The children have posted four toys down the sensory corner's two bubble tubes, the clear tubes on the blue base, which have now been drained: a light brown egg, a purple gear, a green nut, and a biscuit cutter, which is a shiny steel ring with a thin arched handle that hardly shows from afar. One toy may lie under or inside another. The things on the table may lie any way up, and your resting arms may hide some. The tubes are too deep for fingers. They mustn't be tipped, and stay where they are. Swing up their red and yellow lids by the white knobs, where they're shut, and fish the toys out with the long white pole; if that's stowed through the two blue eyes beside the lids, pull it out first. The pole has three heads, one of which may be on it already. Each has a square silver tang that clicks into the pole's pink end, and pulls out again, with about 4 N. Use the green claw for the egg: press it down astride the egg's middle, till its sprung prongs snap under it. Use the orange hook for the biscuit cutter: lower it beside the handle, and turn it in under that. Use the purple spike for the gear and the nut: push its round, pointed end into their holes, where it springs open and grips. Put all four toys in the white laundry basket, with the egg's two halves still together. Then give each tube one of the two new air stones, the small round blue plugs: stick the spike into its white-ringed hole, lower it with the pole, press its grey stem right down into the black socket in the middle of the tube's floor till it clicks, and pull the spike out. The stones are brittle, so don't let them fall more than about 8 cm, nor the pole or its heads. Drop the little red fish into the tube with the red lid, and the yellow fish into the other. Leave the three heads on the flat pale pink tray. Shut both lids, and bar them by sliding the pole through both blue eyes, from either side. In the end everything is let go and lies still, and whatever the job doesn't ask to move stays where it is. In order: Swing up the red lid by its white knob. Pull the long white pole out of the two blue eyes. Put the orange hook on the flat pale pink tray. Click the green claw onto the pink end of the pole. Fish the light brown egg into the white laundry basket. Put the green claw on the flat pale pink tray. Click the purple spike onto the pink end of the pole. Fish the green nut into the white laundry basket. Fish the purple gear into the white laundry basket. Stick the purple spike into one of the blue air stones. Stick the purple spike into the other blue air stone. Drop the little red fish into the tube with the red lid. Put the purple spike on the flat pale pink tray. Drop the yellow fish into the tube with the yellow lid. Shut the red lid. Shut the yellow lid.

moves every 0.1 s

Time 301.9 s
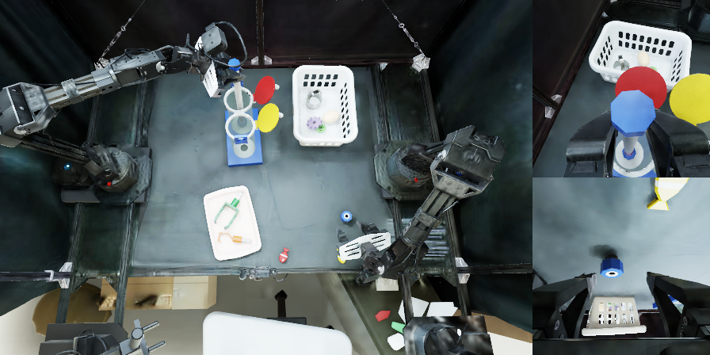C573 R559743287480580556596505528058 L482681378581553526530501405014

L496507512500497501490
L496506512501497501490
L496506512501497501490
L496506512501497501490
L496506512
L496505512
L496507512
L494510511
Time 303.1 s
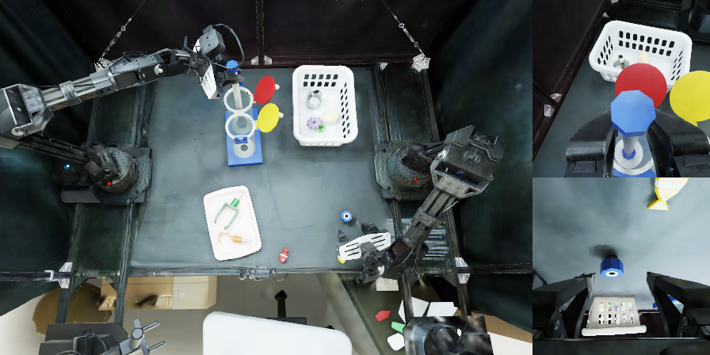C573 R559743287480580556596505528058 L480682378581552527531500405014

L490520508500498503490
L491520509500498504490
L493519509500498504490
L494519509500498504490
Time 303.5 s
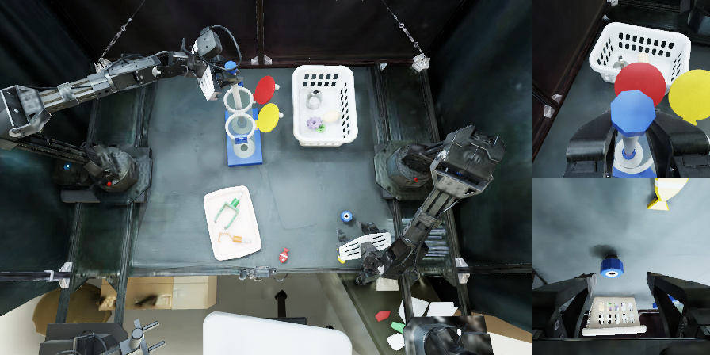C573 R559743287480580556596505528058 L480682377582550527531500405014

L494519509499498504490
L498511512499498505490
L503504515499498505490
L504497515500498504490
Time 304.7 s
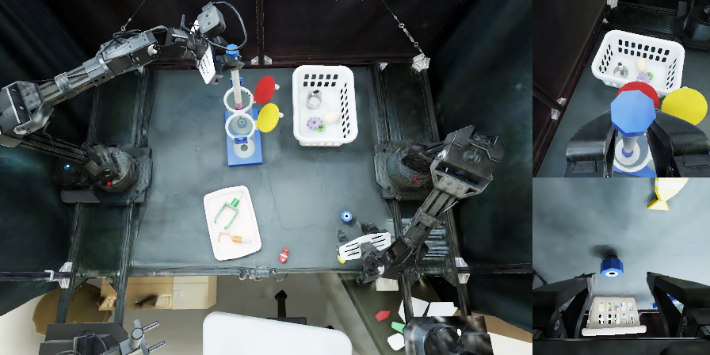C573 R559743287480580556596505528058 L481667378579555525531500405014

L496484512502498499490
L496493512502497499490
L497495512502497499490
L497495512502497499490
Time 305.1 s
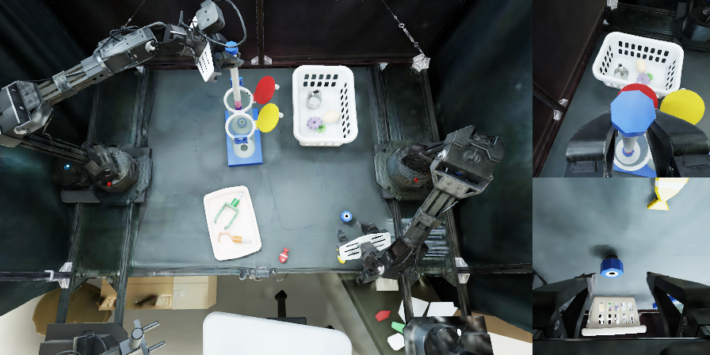C573 R559743287480580556596505528058 L481666378579555525530500405014

L497495512502497499490
L497495512501497499490
L497495512501497499490
L497495512502497499490
L498495512502497498490
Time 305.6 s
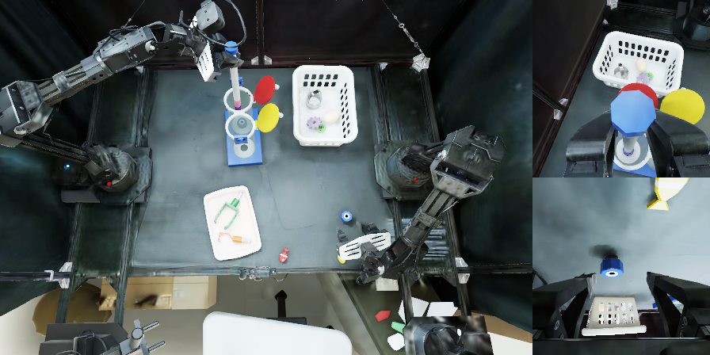C573 R559743287480580556596505528058 L481665378579556525530500405014

L497495512502497498490
L497495512501497498490
L497496512501497499490
L497496512502497499490
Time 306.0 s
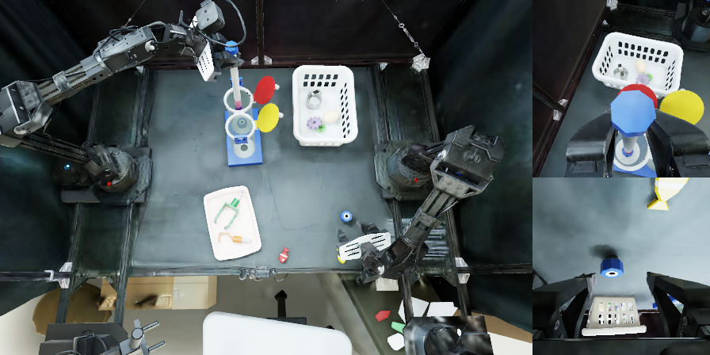C573 R559743287480580556596505528058 L481665378579555525530500405014

L497496512502497499490
L497495512502497499490
L497496512502497499490
L497495512501497498490
L497495512501497498490
L497495512502497498490
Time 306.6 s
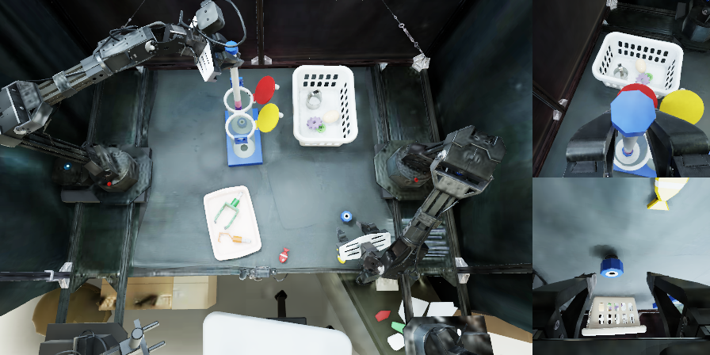C573 R559743287480580556596505528058 L481665378579555525530500405014

L497495512502497499490
L497496512502497499490
L497496512502497499490
L497496512502497499490
L497495512501497499490
L497495512502497499490
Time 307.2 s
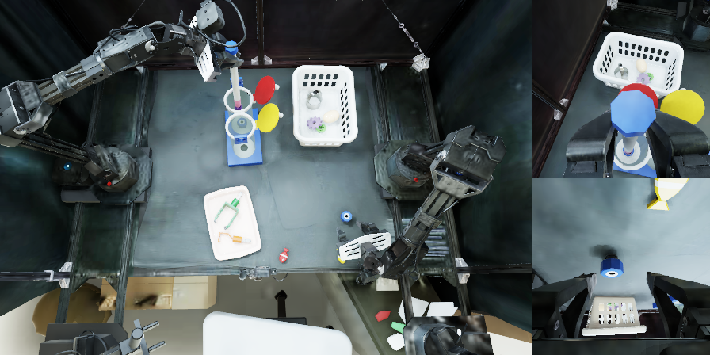C573 R559743287480580556596505528058 L481665378579556525530500405014

L497495513502497498490
L497495512502497498490
L497496513501497499490
L497496512501497499490
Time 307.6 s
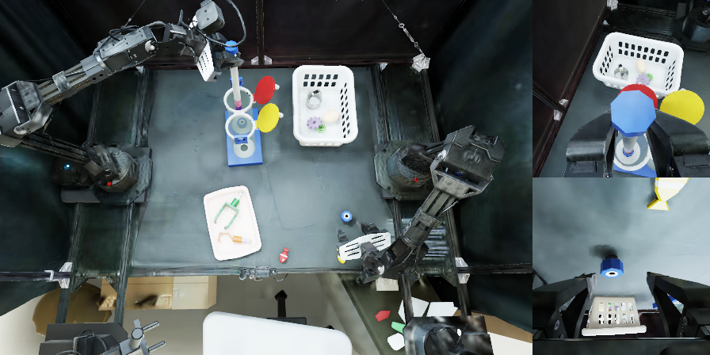C573 R559743287480580556596505528058 L481665378579555525530500405014

L497496512502497499490
L497496512502497499490
L497496512502497499490
L497495513502497498490
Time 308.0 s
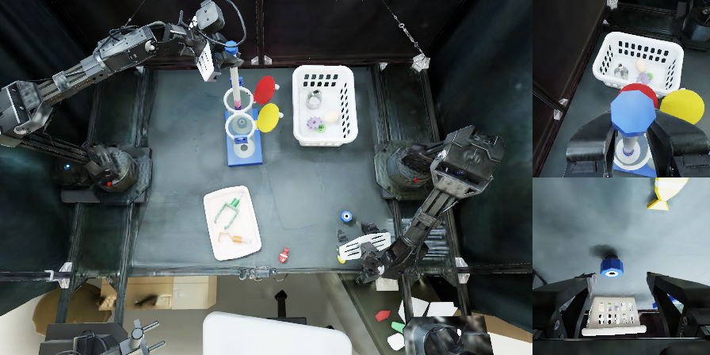C573 R559743287480580556596505528058 L481665378579556525530500405014

L497495512501497498490
L497496512501497499490
L497496512502497499490
L497497512502497499490
L497496512502497499490
L497496512502497499490
L497496513502497499490
L497496512502497499490
L497496512502497499490
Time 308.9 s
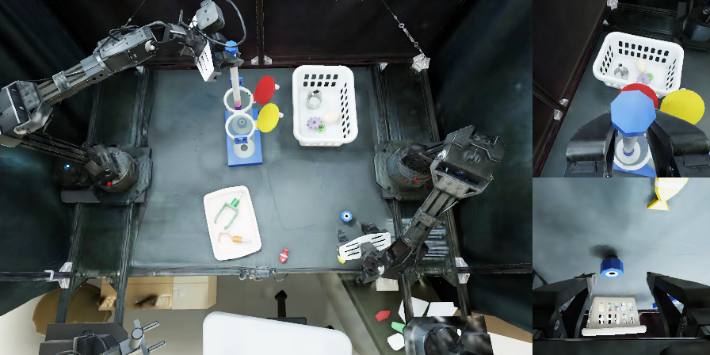C573 R559743287480580556596505528058 L481665378579556525530501405014

L497496512501497498490
L497496512501497498490
L497496512502497499490
L497496512502497499490
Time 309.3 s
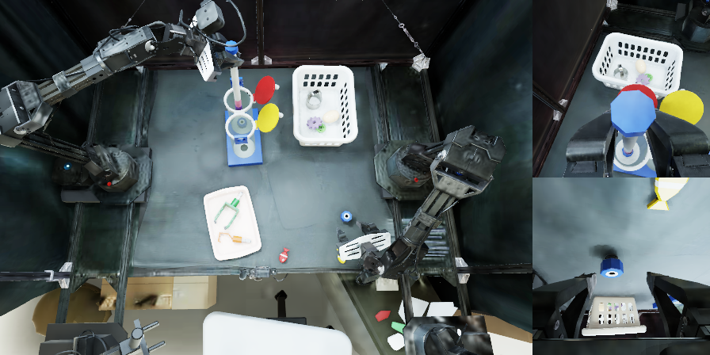C573 R559743287480580556596505528058 L481665378579555525530500405014

L497496512502497499490
L497497511501497499490
L497497512501497499490
R503506509501500499500 L497496512502497499490
R504510515501500498500 L497497512502497499490
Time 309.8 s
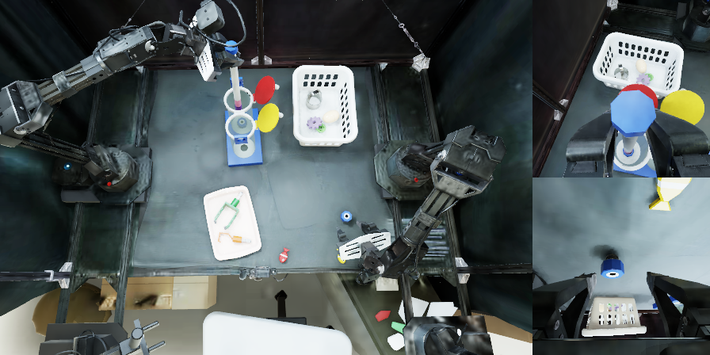C573 R559743287480580556596505528058 L481665378579555525530500405014

R505511518 L497496512502497499490
R502507514 L497496512501497499490
R501506512500500499500 L497497512501497499490
R500507510 L497497511501497499490
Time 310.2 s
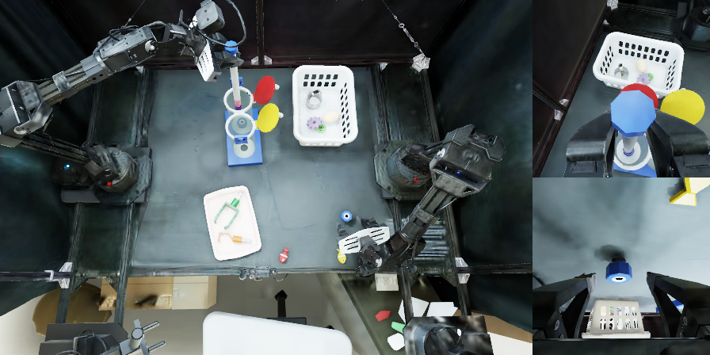C573 R560747292481580557596502528058 L481665378579555525530501405014

R499507510 L497496511501497499490
R499506509501500499500 L497496512502497499490
R500506508 L497496512502497499490
R500506508 L497496512501497498490
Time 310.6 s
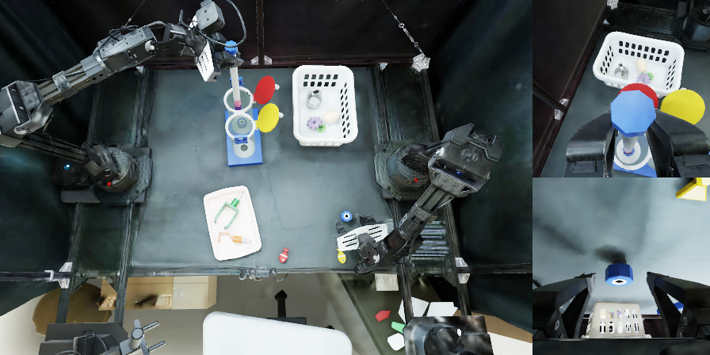C573 R560748294482581556596502528058 L481665378579556525530500405014

R500507507 L498495512501497498490
R501508507 L497495513502497498490
R501508508 L497496512502497499490
R501506507502500499460 L497496512502497499490
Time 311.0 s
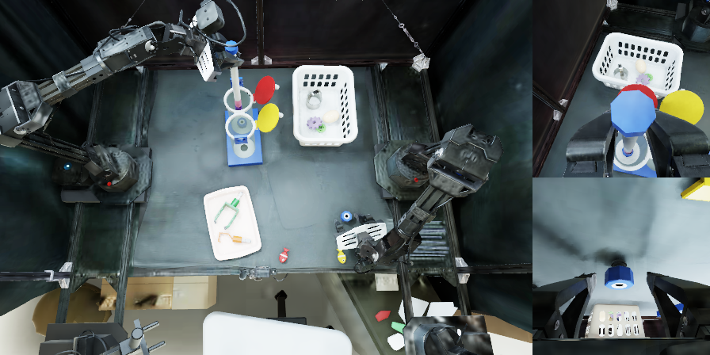C573 R560750294481581556596502529051 L481665378579555525530500405014

R501504506502500499460 L497496512502497499490
R502504505502500499460 L497497512502497499490
R502504504501500499468 L497496512502497499490
R501503504501500500468 L497496512501497499490
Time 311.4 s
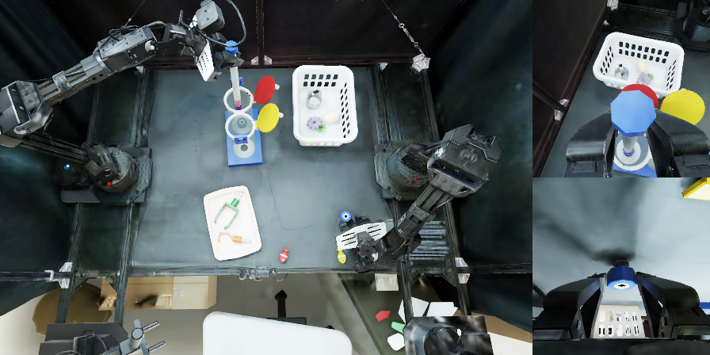C573 R560750295481581556596502529033 L481665378579555525530501405014

R501504505502500500468 L497496512501497499490
R502504505 L498496511501497498490
R502503504 L498496512502497498490
R502504504 L497496512502497499490
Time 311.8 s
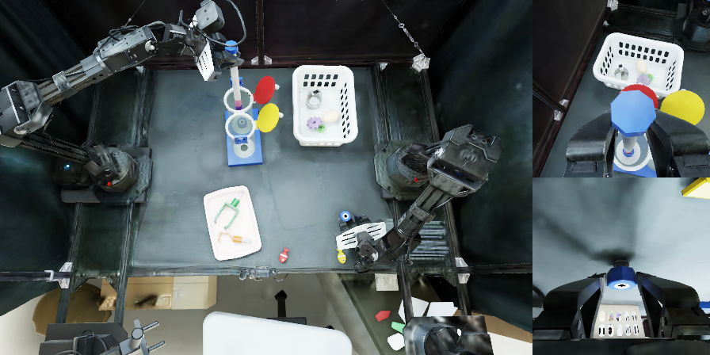C573 R559750295481581556596503529033 L481665378579555526530500405014

R502504504 L497497512501497499490
R502503504 L497497512501497499490
R502504504 L497496512501497499490
R502504504 L497496511501497499490
R502503504 L497497512502497499490
R502503504 L497496513502497499490
R502504504 L497496512502497499490
R502504505 L497496512502497499490
R502504505 L498496512501497499490
R502504503 L497496512501497498490
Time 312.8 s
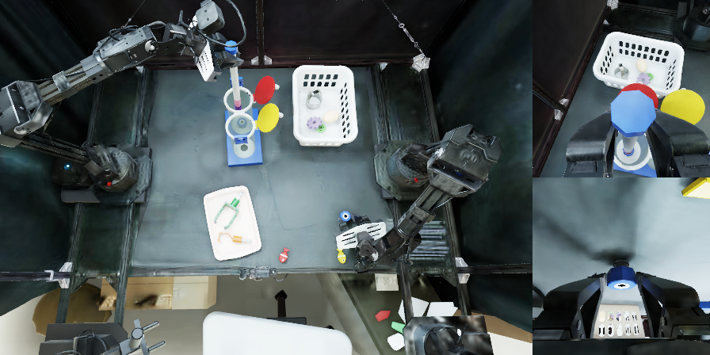C573 R559750295481581556596503529033 L481665378579556525530500405014

R502504504 L497496512502497498490
R502504504 L497496512502497499490
R502504505 L497497512502497499490
R502503504 L497497512502497499490
R502504504 L497497512501497499490
R503504504 L497496512501497499490
R502503504 L497497512502497499490
R502504504 L497497512502497499490
R502504503 L497497512501497499490
R502504504 L497497512501497499490
R502503504 L497497512502497499490
R504492503 L498477509502497499490
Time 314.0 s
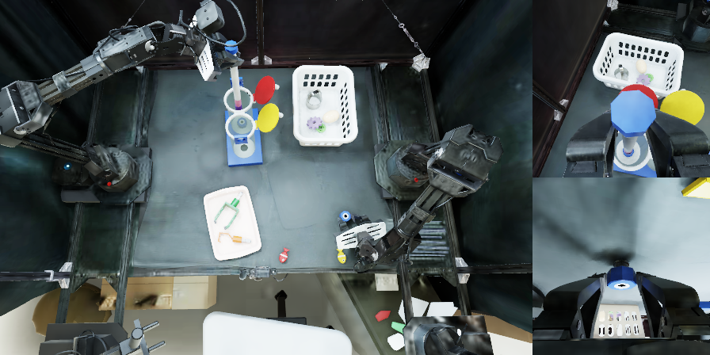C573 R559750295481581556596503529033 L481664378579555526531500405014

R505481500 L500457506503497498490
R501464496500500500490 L499445505503497498490
R496454489497499501490 L499444506503497499490
R474455488491497505490 L498444508503497499490
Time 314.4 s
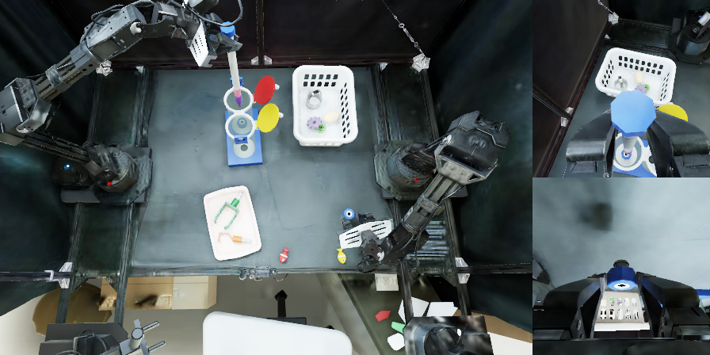C573 R559738294480581556596503529033 L481646376580553527531501405014

R455460489486495509490 L497444510503497499490
R450468493485496510490 L498458511498498500490
R452474495486497510490 L498470512494499502490
R457478494487496509490 L498479513492499503490
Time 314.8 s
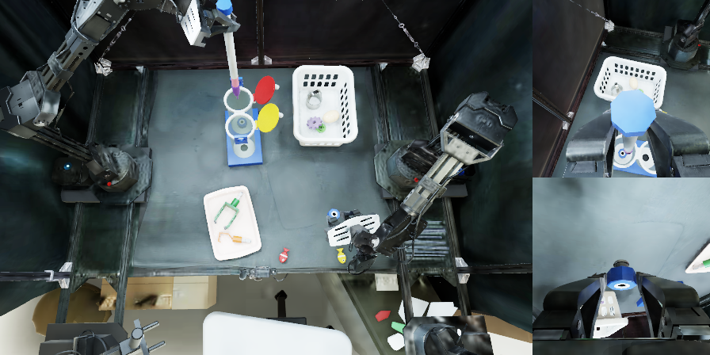C573 R546729292471586542593515532033 L482632375580554524529499404014

R470484494491497507490 L497486516494497501490
R470484495491497507490 L497494515493498501490
R466481493489496507490 L497499515489499502490
R460478493487496509490 L497502515487500504490
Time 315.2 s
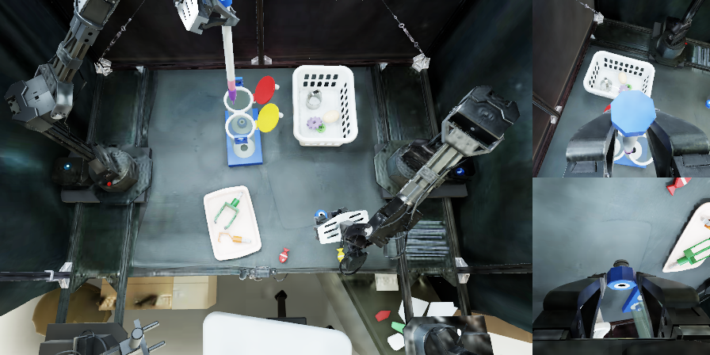C573 R534723290463588529590527534033 L481629375579560514526488404014

R470484497491498507490 L497501516491499502490
R471484496491497507490 L498503514491499502490
R467482493489496507490 L498504512489500502490
R463479493488497508490 L498505513488500503490
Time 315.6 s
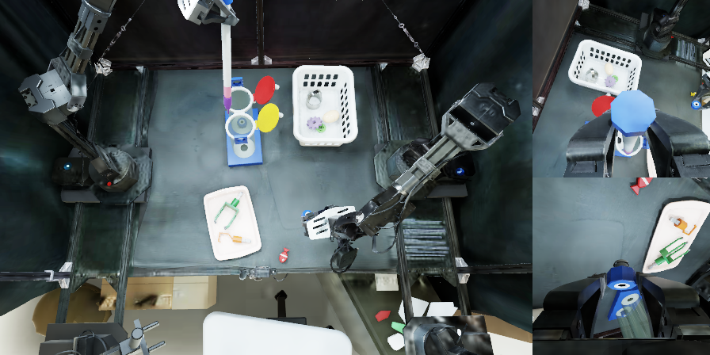C573 R525719289457588519587535535033 L481630375577563505524478406014

R471483496491499506490 L498503514491499502490
R476485496492498506490 L498504512493499501490
R478487496492498505490 L498505512493498501490
R478486496492498505490 L498505512493498501490
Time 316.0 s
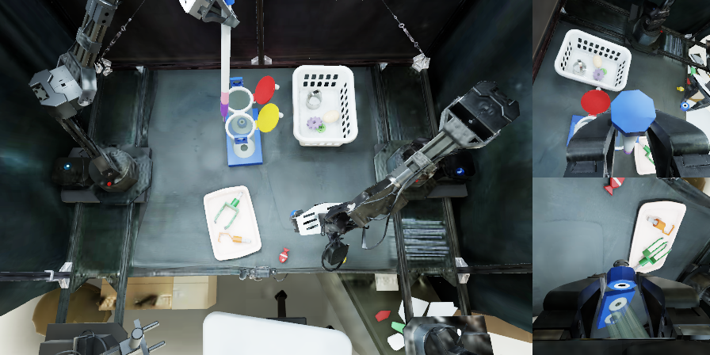C573 R517715288452587510584543534033 L482631375576565495522468408014

R481487498493499505490 L498504513494498501490
R484489497494499505490 L498503513496498500490
R486490496495499504490 L498503513497497500490
R487489496496499504490 L498502513497497500490
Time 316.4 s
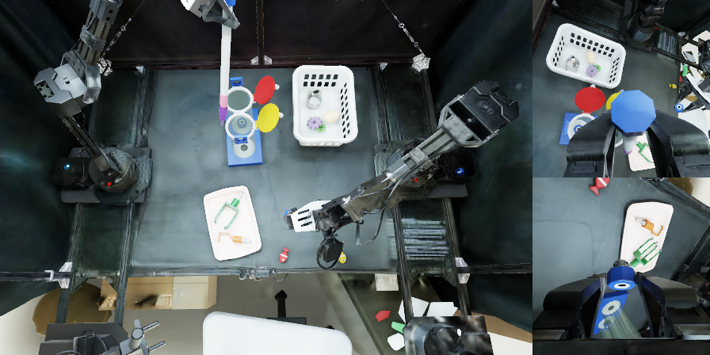C573 R512713288449586504582548532033 L482633375575566490521462410014

R489490497496500503490 L498502513497497500490
R489491497496500503490 L498502513497497500490
R489492498496500503490 L498503513497497500490
R489493497497499503490 L497502514498496500490
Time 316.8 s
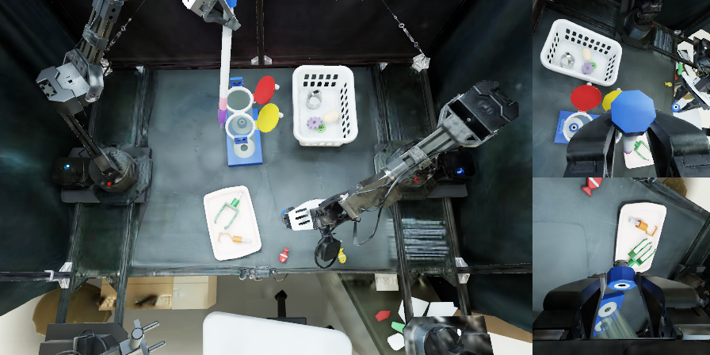C573 R510712287447585501581550532033 L482633374574566487520459411014

R491493497497500503490 L497501514499496500490
R493494498 L497501514499496500490
R494495498 L498501515500496499490
R495495499 L498500514500496499490
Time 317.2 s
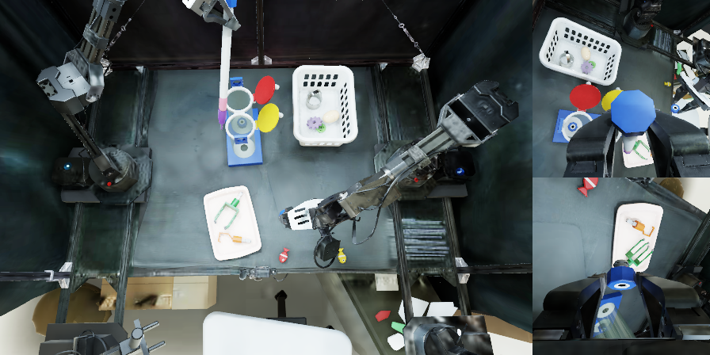C573 R510711287446584500580551532033 L482633374574566487521459411014

R495495498 L498500514500496499490
R495495498 L497501513500497499490
R495495499 L497500513500496499490
R495495498 L497501514500496500490
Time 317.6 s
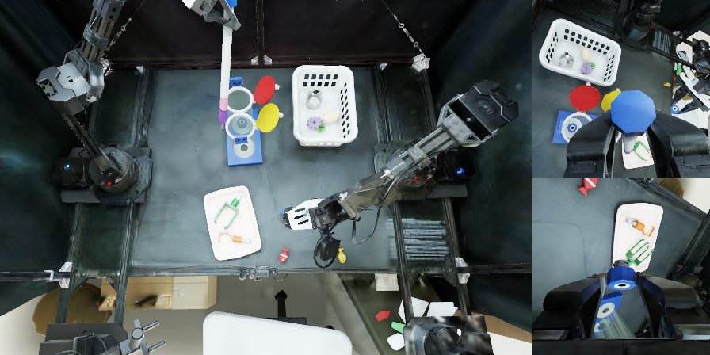C573 R510711287446584500580551531033 L482633374574566486521458411014

R495495498 L496501514500496500490
R495495498 L496501514500496500490
R496495498 L497501514500496499490
R495495498 L497500514501496499490
R495495498 L496501514500496500490
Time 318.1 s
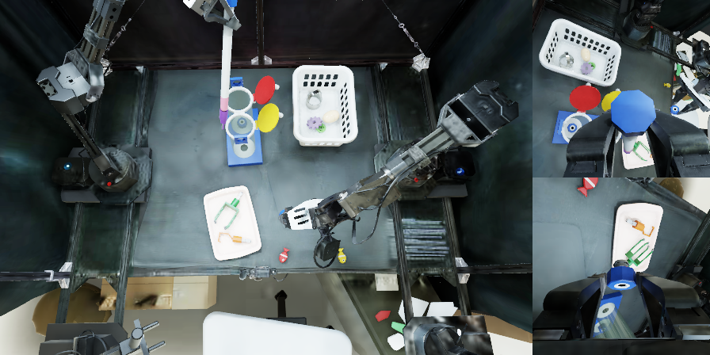C573 R509711287446584500580551531033 L482633375574566487521458411014

R496495498 L496501513500497500490
R496495498 L496500513500497500490
R495495498 L497500513501496499490
R495495499 L497500513501496499490
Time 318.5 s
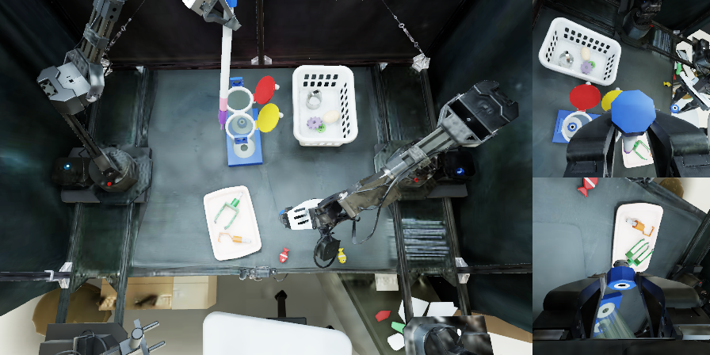C573 R509711287446584500580551531033 L482634375574566486521458412014

R496495498 L497501514500496499490
R488491497496499503490 L497504511497497500490
R481488497494498504490 L498509511495498501490
R477486498493499505490 L498510511494498501490
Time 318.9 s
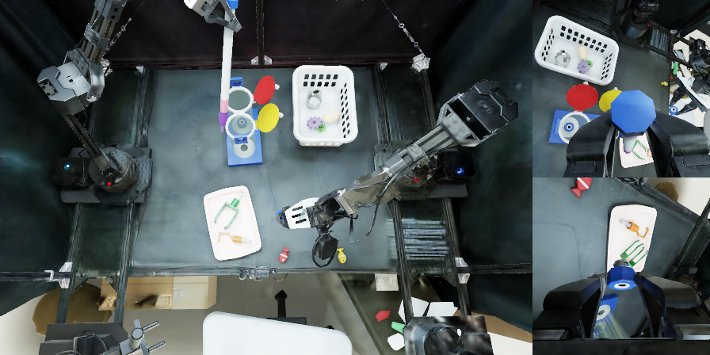C573 R507709287445583496579554531033 L483635374574565483520456413014

R479488498494500504490 L498511512494498501490
R483491497495499503490 L498510512494497501490
R485494497496499503490 L498509512495497501490
R487495497496500503490 L498507513496497500490
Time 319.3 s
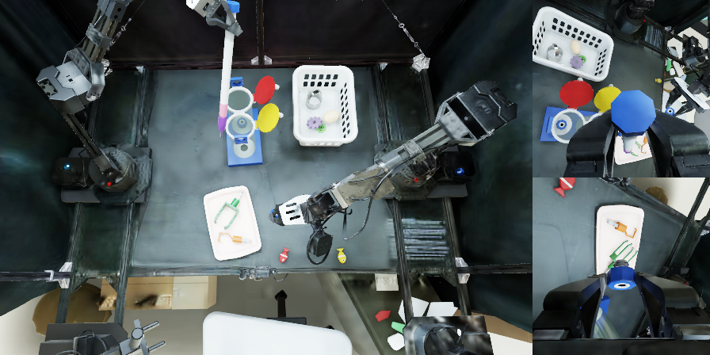C573 R502707287442581492576557530033 L483637374573565479519451415014

R488496497496500502490 L498507513497497500490
R489496497497500502490 L498506513497496500490
R489496498497500502490 L497505512497497500490
R488496498497500502490 L497504512497497500490
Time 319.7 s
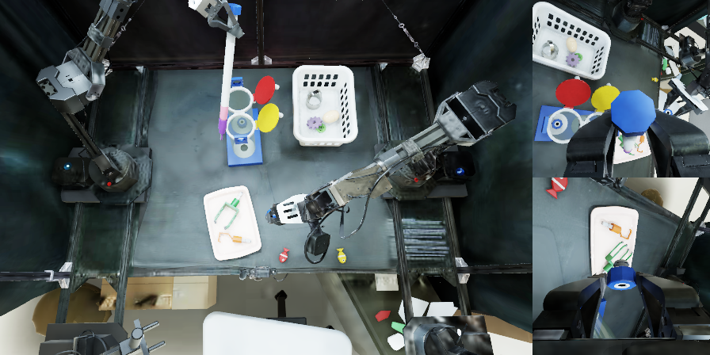C573 R500706286441580489575559529033 L483639374573565476519448417014

R490497498 L497504513498497500490
R492498499 L496504513499496501490
R494498497 L496503513500496500490
R494498498 L497504513499496500490
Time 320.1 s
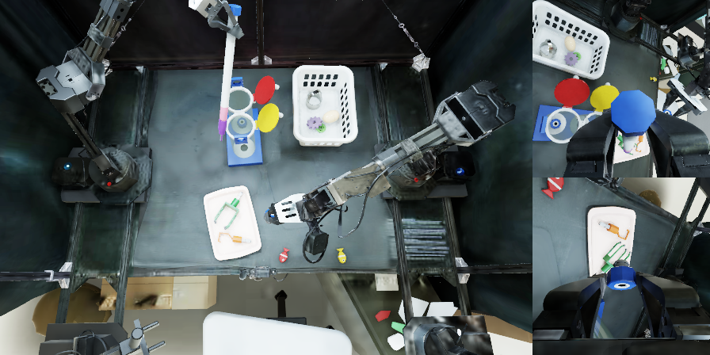C573 R500705286441580488575560528033 L483639373572565475519447417014

R494499498 L496502513500496500490
R495499499 L496500513500496500490
R495500498 L495501513500497500490
R495498498 L496500512500497500490
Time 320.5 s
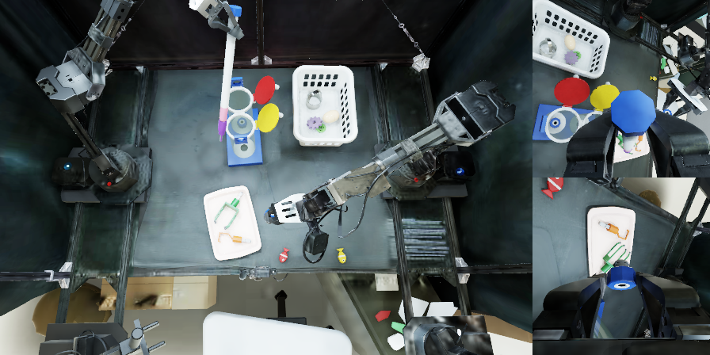C573 R499705286441580488575560528033 L483640373572565475519447417014

R495499498 L497500513500496500490
R495498498 L497500513500496499490
R495499498 L497500513500496499490
R495499498 L497501513500496499490
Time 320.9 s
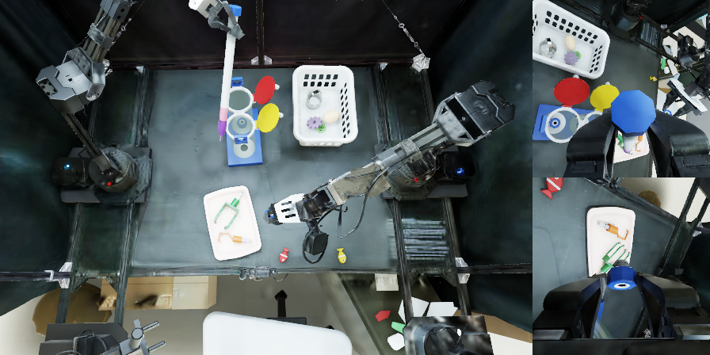C573 R499705286441580488575560528033 L483639374572565475519447418014

R495499499 L497502513500497500490
R496499499 L496500512500497500490
R496499499 L496500512500497500490
R496498499 L497500513501496499490
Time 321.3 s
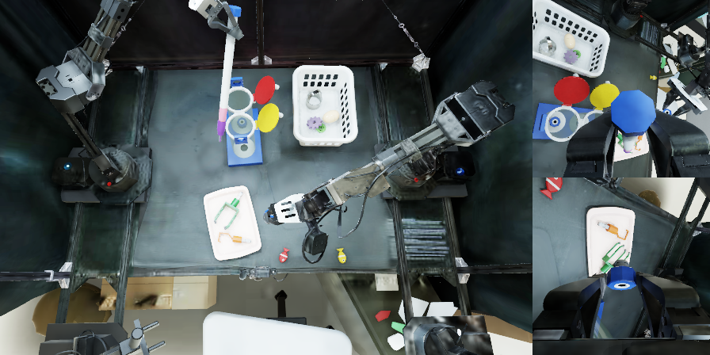C573 R499705286441580488575560528033 L483640373572565475519447418014

R496499499 L498500513501496499490
R496499500 L497499513500496499490
R496500500 L497500512500497499490
R496500500 L497500512500497499490
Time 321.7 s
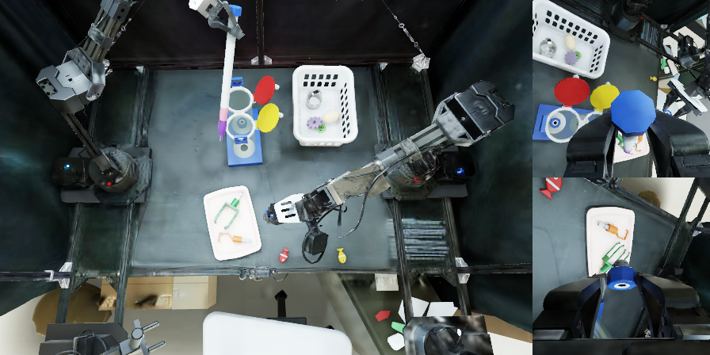C573 R499705286441579488575560528033 L483640374572565475519447418014

R497500499 L497501513500497500490
R496499499 L496500513500497499490
R497499499 L496500512501497499490
R498499500 L497500513501496499490
